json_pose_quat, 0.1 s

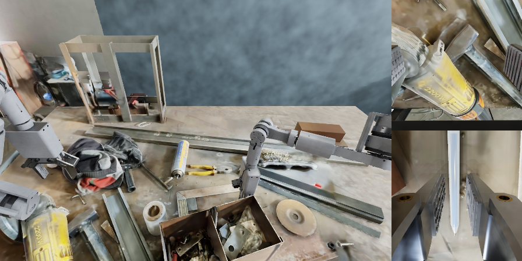R 469 -190 30, -7 0 -100, 100 1 -7, 19. L 424 429 241, -1 1 -100, 1 -100 -1, 81. Base. Camera 57 0 725, 78 0 -63, 0 -100 0
{"right": {"position": [0.469, -0.190, 0.030], "rotation": [0.026, -0.705, -0.708, 0.025], "gripper": 0.019}, "left": {"position": [0.424, 0.429, 0.241], "rotation": [0.003, -1.000, -0.005, 0.003], "gripper": 0.081}, "base": [0.000, 0.000, 0.000]}

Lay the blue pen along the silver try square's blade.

{"right": {"position": [0.467, -0.190, 0.022], "rotation": [0.026, -0.704, -0.709, 0.025], "gripper": 0.021}}
